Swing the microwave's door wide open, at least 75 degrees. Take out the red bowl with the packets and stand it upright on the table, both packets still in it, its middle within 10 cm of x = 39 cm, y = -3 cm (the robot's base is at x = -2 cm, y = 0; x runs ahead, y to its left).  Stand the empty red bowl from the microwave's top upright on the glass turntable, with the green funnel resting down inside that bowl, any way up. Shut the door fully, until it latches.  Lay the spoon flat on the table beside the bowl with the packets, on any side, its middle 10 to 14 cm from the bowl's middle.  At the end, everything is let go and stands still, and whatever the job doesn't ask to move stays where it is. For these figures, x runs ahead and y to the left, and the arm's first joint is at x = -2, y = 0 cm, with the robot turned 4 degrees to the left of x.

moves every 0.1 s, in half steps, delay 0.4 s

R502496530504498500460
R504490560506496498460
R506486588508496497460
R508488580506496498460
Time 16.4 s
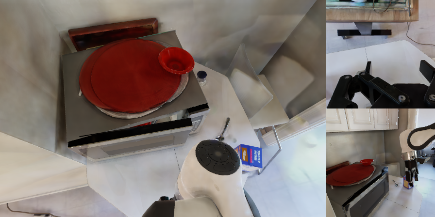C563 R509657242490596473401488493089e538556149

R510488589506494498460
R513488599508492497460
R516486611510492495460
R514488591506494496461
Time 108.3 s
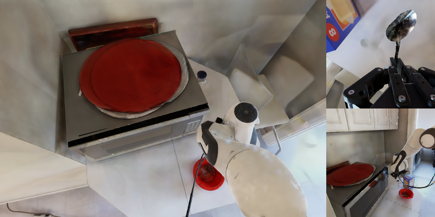C563 R571710324516597520413505549010e532577225

R452490447508502497490
R448490448508502497490
R440492442508500497490
R451490455508500499490
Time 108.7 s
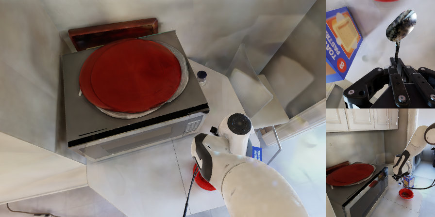C563 R565711315517597519412506547010e529573220

R443494462508500499490
R438494468508502499490
R428496469508502499490
R438496478510502499490
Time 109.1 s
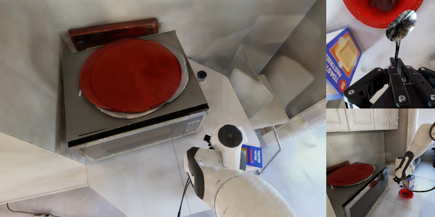C563 R556711305517597519411506546010e525569215

R433500485510502499490
R431502489510502499490
R421504490508500499490
R436502497508500499490
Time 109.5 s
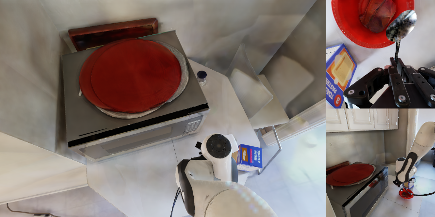C563 R545712298516597519411506546010e521567211

R436514499508500499490
R440526500510502499490
R438536502510502497490
R450536508510502497490
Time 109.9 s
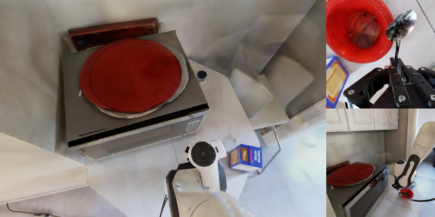C563 R534714294516597519411506544010e517566208

R467546514508502497490
R485552521508504497490
R498554524508504499490
R502552528510504499490
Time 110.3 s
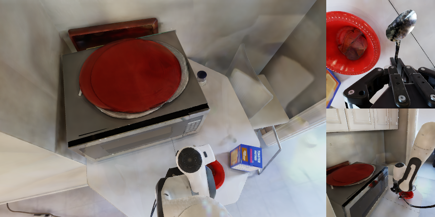C563 R525718291516597520410506544010e513568208

R502546532510506499490
R500538534508506499490
R496534534508506501490
R494532534508504501490
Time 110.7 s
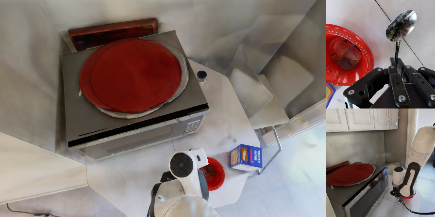C563 R524724289517597520410507543010e509571211

R494530534508504501490
R496530532508504501490
R496526532508504501490
R496520532508506503490
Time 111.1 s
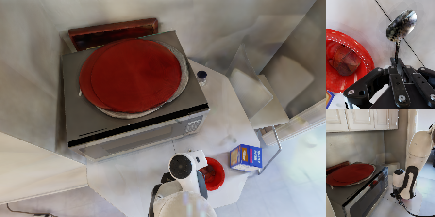C563 R524727289517597520410507543010e508573214

R496516532508506503490
R496512532508506503490
R496510530508504501490
R496510530508504501490
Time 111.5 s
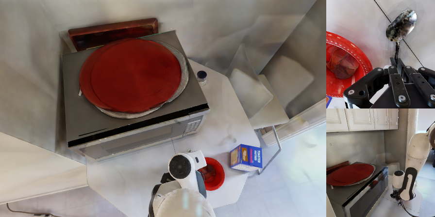C563 R524730290517597520410507543010e508575216

R496512524508504501490
R497510516
R501508508
R500502504
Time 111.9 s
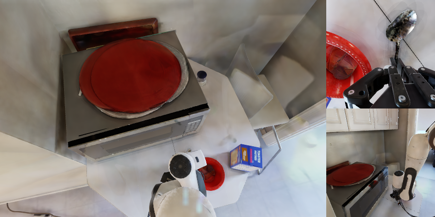C563 R524730291517596521410506544010e508576217

hold
R498494500
R500494498
R500496496
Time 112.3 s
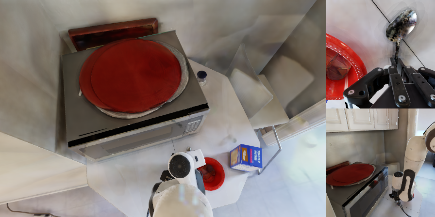C563 R524732294517596523411505545010e507578219

R500496496
R500496496
R500496496
R500496496
R500496496
R500496496498500500514
R500496496498500500514
R500496496498500500514
R500496494498500500506
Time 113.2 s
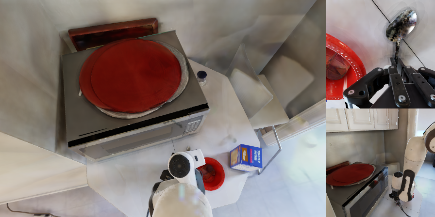C563 R524732294517596523411505545010e507578219

R502498494
R502500494
R502500496
hold
